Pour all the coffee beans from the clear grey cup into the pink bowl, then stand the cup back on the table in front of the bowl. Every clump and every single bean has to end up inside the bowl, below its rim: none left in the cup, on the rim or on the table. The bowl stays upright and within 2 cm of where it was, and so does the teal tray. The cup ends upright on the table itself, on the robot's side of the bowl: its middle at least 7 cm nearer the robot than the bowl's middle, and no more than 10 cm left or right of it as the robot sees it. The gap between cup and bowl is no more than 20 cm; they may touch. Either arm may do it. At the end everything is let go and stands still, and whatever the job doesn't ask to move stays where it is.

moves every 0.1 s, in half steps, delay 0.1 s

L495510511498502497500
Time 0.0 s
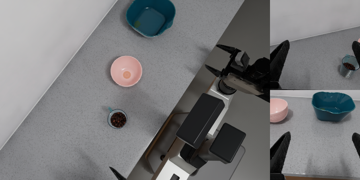C579 R575718336416516553553499585100 L469671224436512576577506563099

L486538539493508490500
L480582578484516482500
L488636614475524471500
L511674632464532467500
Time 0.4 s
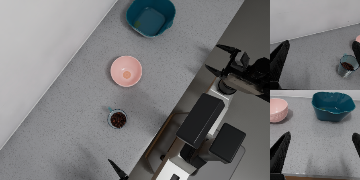C579 R575718336416516553553499585100 L466681235443520580582503558099

L543698629458536469500
L568702609457534471500
L585690582458532479500
L582654552462528485500
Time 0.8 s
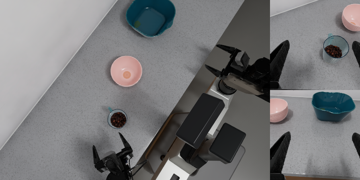C579 R575718336416516553553499585100 L477716256466548581592500538099

L560604529473520490500
L529552513487510495500
L512522506494504499500
L505510504
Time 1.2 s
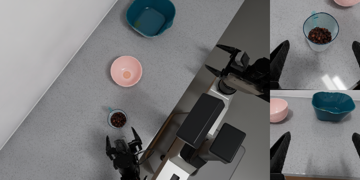C579 R575718336416516553553499585100 L483725258473555579595500533099

L504508502
L501506502
L501506502
L501504502
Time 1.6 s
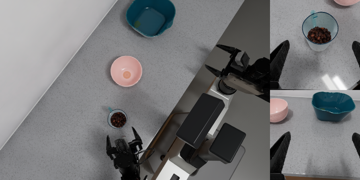C579 R575718336416516553553499585100 L483726258473555579595500532099

hold
hold
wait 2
L497516512
L493532525
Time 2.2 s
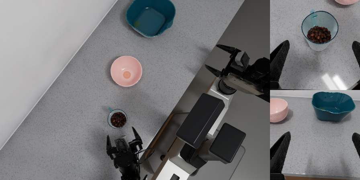C579 R575718336416516553553499585100 L483726259473554579595500532099

L493552527
L493562525
L492564523
L492566523
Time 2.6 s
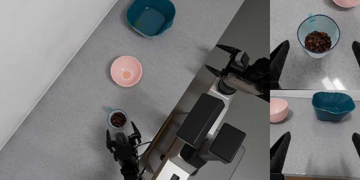C579 R575718336416516553553499585100 L482734265473554580595500532099

L491562521
L491558519493500497500
L494540509
L494532509
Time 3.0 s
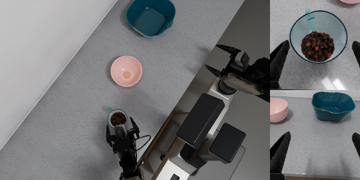C579 R575718336416516553553499585100 L480743269474556579595500532099

L493526515
L493526515
L494522512
L494516512
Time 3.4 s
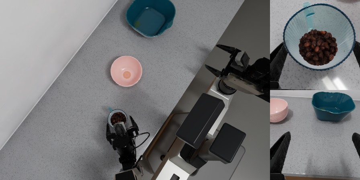C579 R575718336416516553553499585100 L480747272474557578595500532099

L494512512
L493512510
L494512512
L494510509
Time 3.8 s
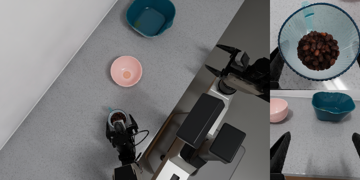C579 R575718336416516553553499585100 L479749273474556578595500532099

L496506505500500500460
L497502502503500500460
L497498502503500500460
L496498501501500502460
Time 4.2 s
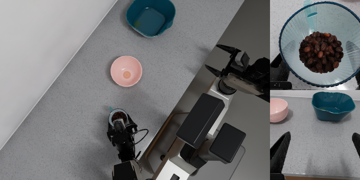C579 R575718336416516553553499585100 L479750274474556579595500532079

L496496501500500500460
L497498500500498500460
hold
hold
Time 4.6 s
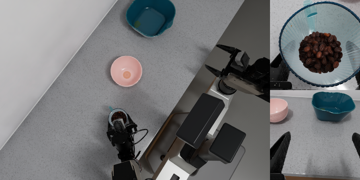C579 R575718336416516553553499585100 L479750274474556578595500532079

hold
hold
L501484502
L501472504
L497458512501502504490
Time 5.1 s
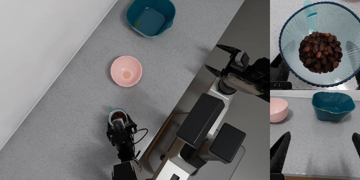C579 R575718336416516553553499585100 L479750273474558577595500532079

L493444525505504507490
L487434544507504510490
L484430556508504511490
L483436566509506513490
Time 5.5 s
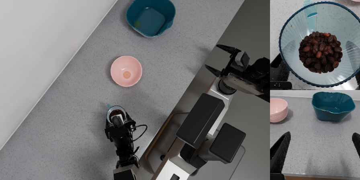C579 R575718336416516553553499585100 L476744279473560576595506530079

L484444570508506514490
L484456573506506518490
L485468575504508519490
L486486574500508517490
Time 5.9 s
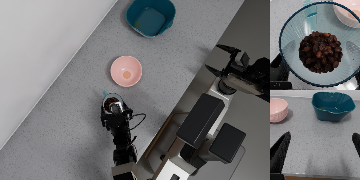C579 R575718336416516553553499585100 L472734291469553579595517526079

L484492573498508518490
L485494575497508524490
L485496575496508525490
L488500573497510527490
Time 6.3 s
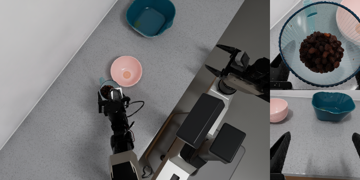C579 R575718336416516553553499585100 L468732304464550579592533521079

L487502568497510530490
L490506559495510531490
L494506553493510532490
L495506545493508532490
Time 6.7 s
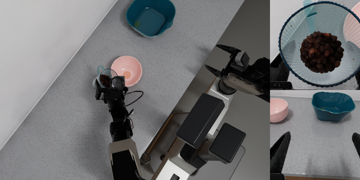C579 R575718336416516553553499585100 L465731315459545579583554512079

L496506540492508530490
L499504533492508530490
L499500530493508532490
L500500527493508532490
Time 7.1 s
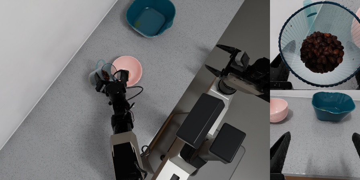C579 R575718336416516553553499585100 L463732320453542578569573503079

L501498526493506532490
L503498518498504518490
L504498519497504517490
L501496519493506525490
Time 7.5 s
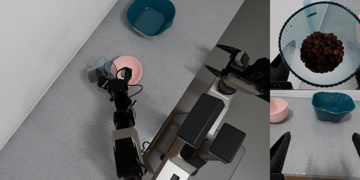C579 R575718336416516553553499585100 L462733323449538577555583496079

L503494518498504518490
L503498518496506518490
L501496519489510525490
L502494516494506516490
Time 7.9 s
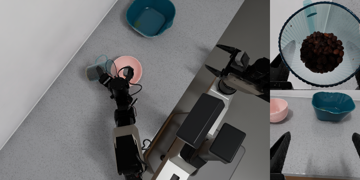C579 R575718336416516553553499585100 L462733325446535577540591487079

L503496510
L503496508
L503494505
L503492505
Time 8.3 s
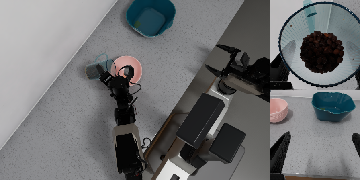C579 R575718336416516553553499585100 L462733326446535577539591486079

L503492505
L502494503
L500496503
L501498502
hold
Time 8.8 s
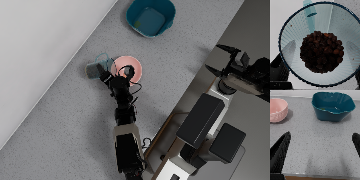C579 R575718336416516553553499585100 L462733326446534577539591487079

hold
L502496503494504509490
L505496504488508518490
L512496506485510523490
L513500508481510526490
L516500508483512527490
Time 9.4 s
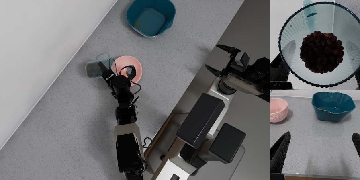C579 R575718336416516553553499585100 L464731328446533577519594473079

L516504508483512527490
L515506507481512526490
L516506508481512526490
L516504508483510524490
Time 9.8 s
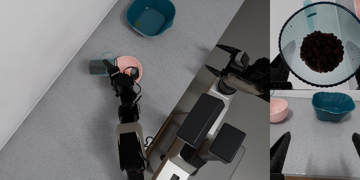C579 R575718336416516553553499585100 L466732329446533578499592461079

L516506508485510523490
L513506508488508521490
L509506506490506517490
L509506506490506514490
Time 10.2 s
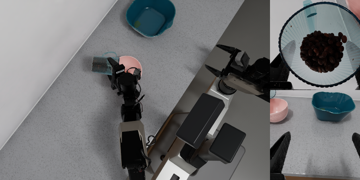C579 R575718336416516553553499585100 L468732330446532578482586453079

L508504504490506514490
L508500504490506514490
L509498506492506513490
L509496506492506513490
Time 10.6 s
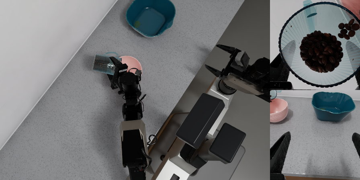C579 R575718336416516553553499585100 L469732331446531578471580448079

L511496505490506514490
L511494505489506515490
L511492505489506515490
L512492503489506515490
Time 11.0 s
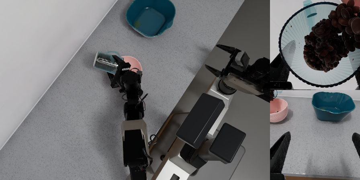C579 R575718336416516553553499585100 L471730332445530578460572444079

L513492505487508517490
L516488506484510519490
L516484506482510523490
L518484504480510524490
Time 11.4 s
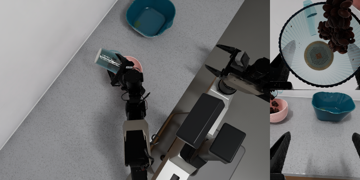C579 R575718336416516553553499585100 L473728333445531578446559439079

L521486505481510526490
L514492502490506514490
L507500500
hold
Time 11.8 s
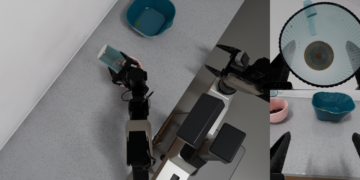C579 R575718336416516553553499585100 L476726334445530578438548438079

L499504498
L499504498
L499504498
L499504498
L499504498
L499504498
hold
L500502500512492479490
L500502500525484460490
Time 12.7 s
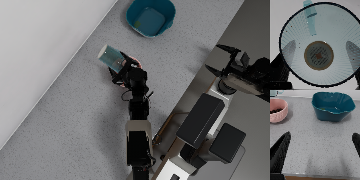C579 R575718336416516553553499585100 L476727334446531578443554438079

L500498500540478442490
L498494501552472428490
L498494501553470426490
L498492501553470426490
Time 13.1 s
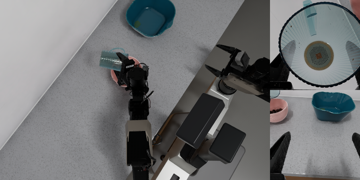C579 R575718336416516553553499585100 L477728334446532578500592461079

L500490503554470424490
L500488500554470424490
L498486501548474436490
L496486501540478447490
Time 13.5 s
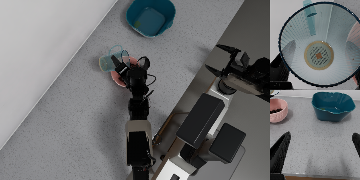C579 R575718336416516553553499585100 L478729334446532578548588497079

L513464488528486463490
L530444476515492477490
L547432466512496482490
L563432465511500485490
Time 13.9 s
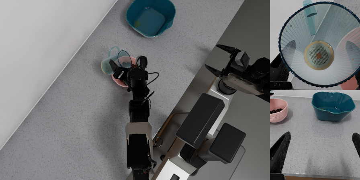C579 R575718336416516553553499585100 L480725331446535577566574513079

L567438460511500487490
L543456474507500493490
L545470473506500491490
L553480464508498487490
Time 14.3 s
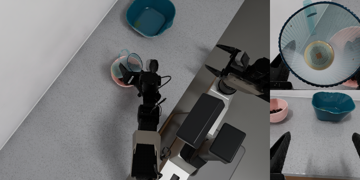C579 R575718336416516553553499585100 L491719325448536578571568516079

L560482460505500487490
L568488461507502485490
L566496458507500485490
L559500463506500488490
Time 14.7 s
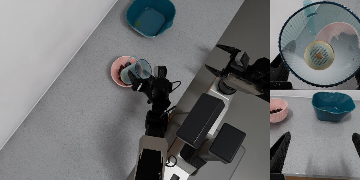C579 R575718336416516553553499585100 L501721317450539577578560520079

L556512465506500488490
L554522466507498485490
L548524471503498488490
L543532474504498485490
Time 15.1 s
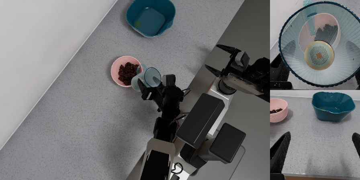C579 R575718336416516553553499585100 L511727311452542577582552523079

L541544475506498481490
L529534482503498488490
L522538487501498487490
L522548489503496480490
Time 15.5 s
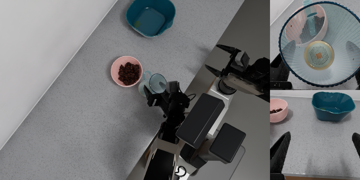C579 R575718336416516553553499585100 L516731307455543578587540528079

L520554490502496479490
L517556490499496478490
L511544495499494478490
L507538495500494480490
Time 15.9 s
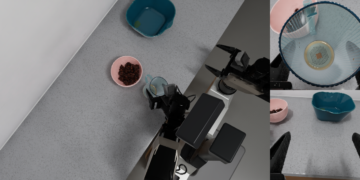C579 R575718336416516553553499585100 L519740306460549577591523533079

L505534497500494480490
L502532496500492480490
L500526497500492480490
L499526498499492481490
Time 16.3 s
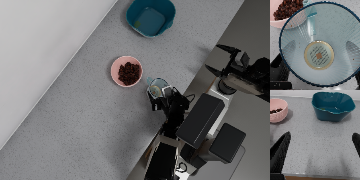C579 R575718336416516553553499585100 L521744305464553577592508538079

L496518498499496491490
L497518500498498494490
L499520498501496492490
L499516498501496494490
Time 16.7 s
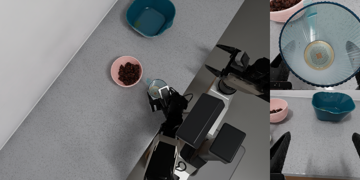C579 R575718336416516553553499585100 L521746305466555576591500541079

L499520498
L498520501
L497518500
L499514498
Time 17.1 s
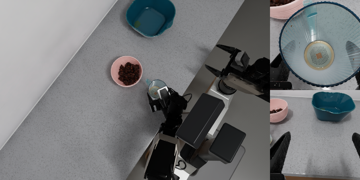C579 R575718336416516553553499585100 L521749305466555576591500541079

L499508498
L500506500
L500504500
L500504500
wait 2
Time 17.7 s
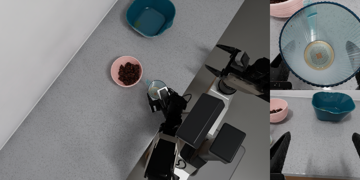C579 R575718336416516553553499585100 L521749305466555576591500541079

L498502501500500500521
L498500501500500500521
L500500500500500500517
hold
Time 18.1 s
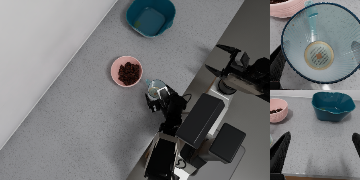C579 R575718336416516553553499585100 L521749305466555576591500541099

hold
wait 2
L507478483
L516456464
L519428454
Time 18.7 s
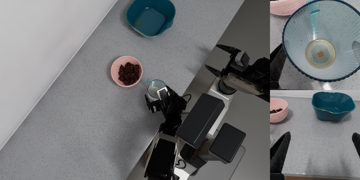C579 R575718336416516553553499585100 L521750302464558573591502542099

L527398459506502498500
L523396467508500497500
L519406472508500497500
L512436486508502497500
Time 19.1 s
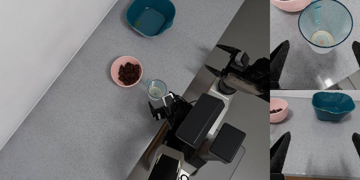C579 R575718336416516553553499585100 L525737294464558573591503542099

L508460497508502497500
L502480499
L500484500
L500486500
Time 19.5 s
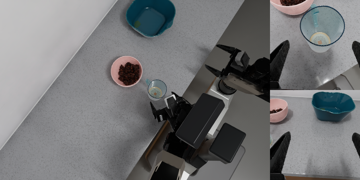C579 R575718336416516553553499585100 L526734294465557574591501542099

L500486500
L500488500
L500492500
hold
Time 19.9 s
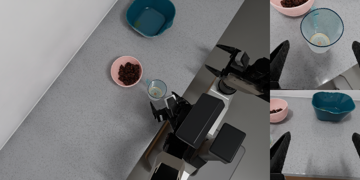C579 R575718336416516553553499585100 L526732294465556575591500542099

hold
hold
hold
hold
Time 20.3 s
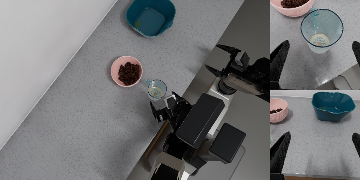C579 R575718336416516553553499585100 L526732294465556575591500542099

hold
hold
hold
hold
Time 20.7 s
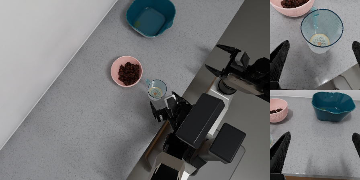C579 R575718336416516553553499585100 L526732294465556575591500542099

hold
hold
hold
hold
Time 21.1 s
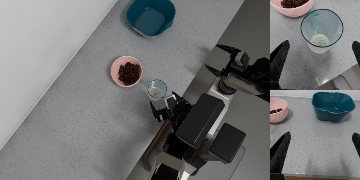C579 R575718336416516553553499585100 L526732294465556575591500542099

done
